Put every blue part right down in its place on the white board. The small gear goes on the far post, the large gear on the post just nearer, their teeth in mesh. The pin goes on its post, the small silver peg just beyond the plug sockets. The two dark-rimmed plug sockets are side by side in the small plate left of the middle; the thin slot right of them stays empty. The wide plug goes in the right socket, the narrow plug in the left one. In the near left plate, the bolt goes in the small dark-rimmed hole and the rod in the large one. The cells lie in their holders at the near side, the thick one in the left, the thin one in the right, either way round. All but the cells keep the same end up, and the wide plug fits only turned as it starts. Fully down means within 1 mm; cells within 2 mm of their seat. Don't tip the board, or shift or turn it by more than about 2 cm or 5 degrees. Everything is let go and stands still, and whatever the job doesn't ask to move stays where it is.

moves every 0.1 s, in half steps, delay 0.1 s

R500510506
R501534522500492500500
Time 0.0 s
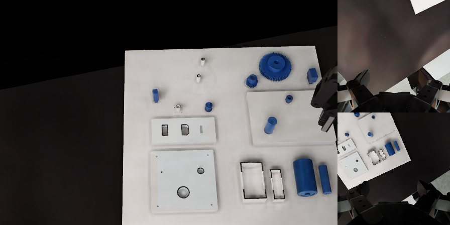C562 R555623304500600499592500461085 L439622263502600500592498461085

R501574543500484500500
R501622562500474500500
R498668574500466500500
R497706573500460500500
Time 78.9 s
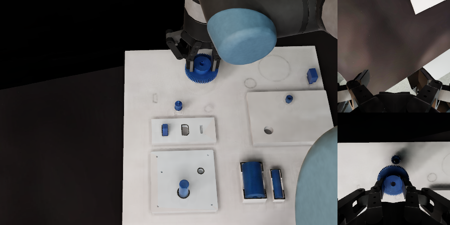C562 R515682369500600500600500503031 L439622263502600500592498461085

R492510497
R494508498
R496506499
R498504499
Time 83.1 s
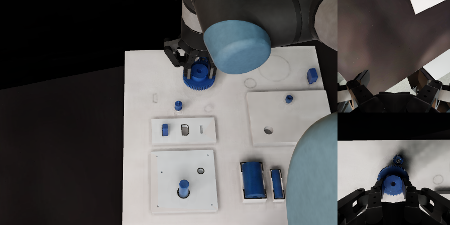C562 R514687368500600499600500504031 L439622263502600500592498461085

R500510500
R500510500
R500512500
R500512500
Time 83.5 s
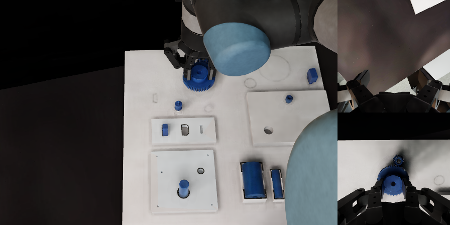C562 R514688368500600500600500504031 L439622263502600500592498461085

R500512500
R500510500
R500510500
R500508500
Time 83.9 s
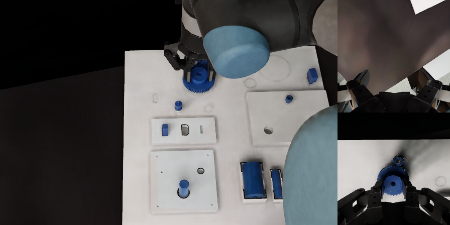C562 R514689368500600500600500504031 L439622263502600500592498461085

R499508502
R499506502
hold
hold
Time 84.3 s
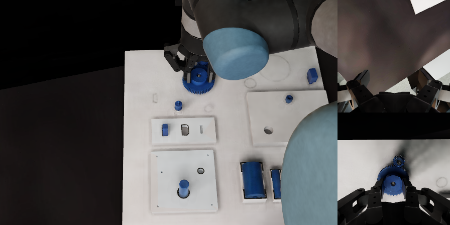C562 R514690368500600499600500504031 L439622263502600500592498461085

hold
hold
hold
R500498500500500500514
R500498500500500500511
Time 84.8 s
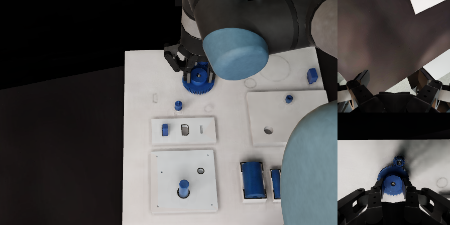C562 R514691368500600499600500504031 L439622263502600500592498461085

R500498500500500500511
R500498500500500500511
R500492500500500500509
R500488500
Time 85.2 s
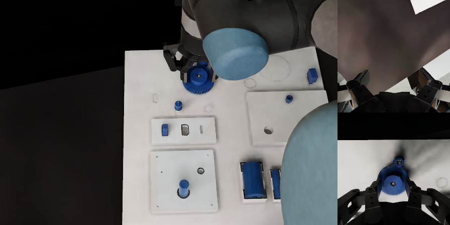C562 R514691368500600499600500504042 L439622263502600500592498461085

R500476500
R499466502
R499456502
R501450503
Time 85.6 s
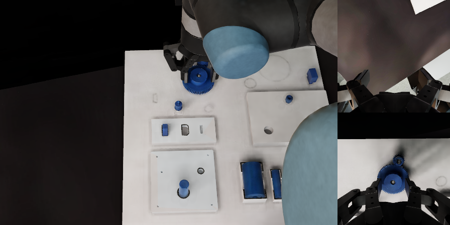C562 R514690368500600499600500504042 L439622263502600500592498461085

R518450502
R537454505
R568462506502498501494
R594472505502496501494
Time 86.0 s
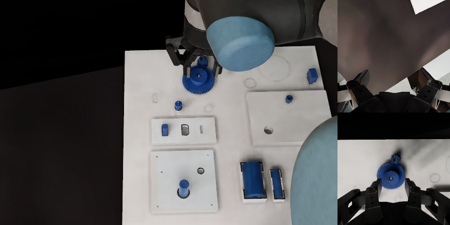C562 R516685368500600499600500504042 L439622263502600500592498461085

R622482504502494501490
R644486502502492501490
R661490504502492501489
R671492503502490501491
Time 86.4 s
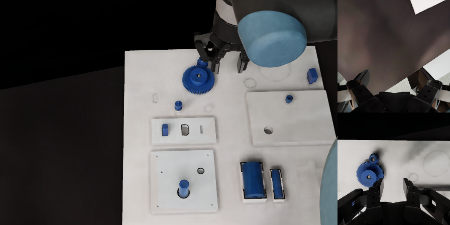C562 R529683369500600499600500506034 L439622263502600500592498461085

R673494504502490501493
R671494503502490501494
R659498503502492501500
R646502502502494501500
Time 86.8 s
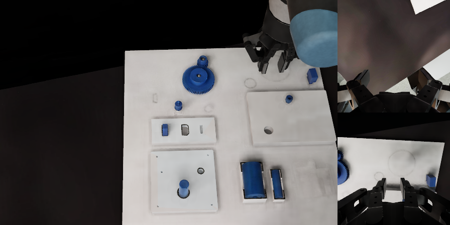C562 R550683369500600499600500510026 L439622263502600500592498461085

R617504500
R591506501503496499500
R559502501
R536500500
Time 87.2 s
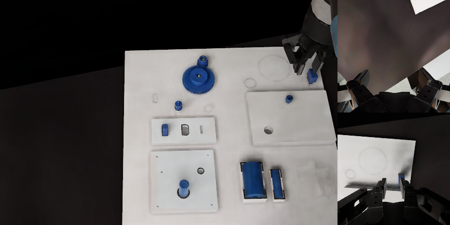C562 R565684369500600499599500512026 L439622263502600500592498461085

R519496501
R510494502
R504494500
R502494501
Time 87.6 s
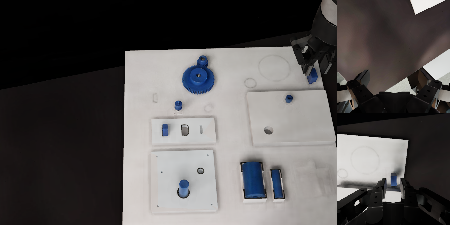C562 R568685370500600499599500513026 L439622263502600500592498461085

R502494501
R502496501
hold
hold
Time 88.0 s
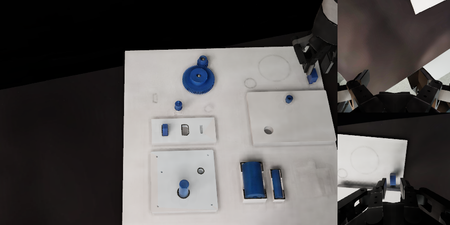C562 R568684370500600500599500513026 L439622263502600500592498461085

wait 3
R498506499
R498514499
R498522499
R496532499499498502500
R496536499
R496536499
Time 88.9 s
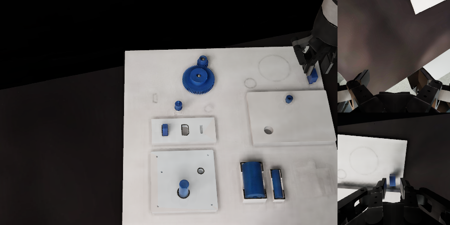C562 R568685370500600501599500513026 L439622263502600500592498461085

R498530499
R499524497
R499518497
R499514497
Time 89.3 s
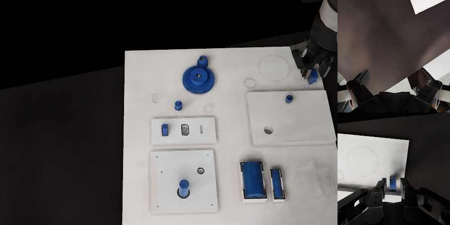C562 R568688370500600501599500514026 L439622263502600500592498461085

R499512497
R498510499
R498508499498500499474
R498506499498500499474
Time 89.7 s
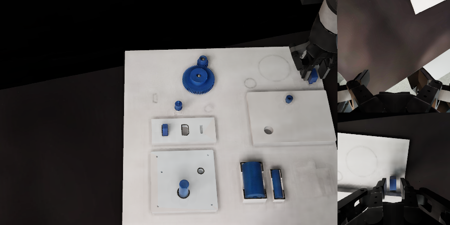C562 R568689370500600500599500514026 L439622263502600500592498461085

R498502499498500499474
hold
R499496502500500500487
R499496502500500500489
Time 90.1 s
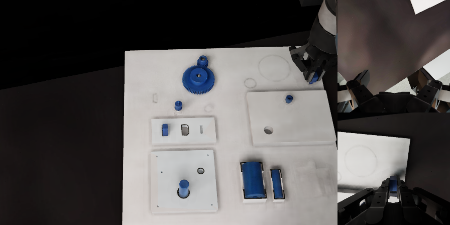C562 R568690369500600500599500513011 L439622263502600500592498461085

R499496502500500500489
R499498502500500500489
hold
R500494500
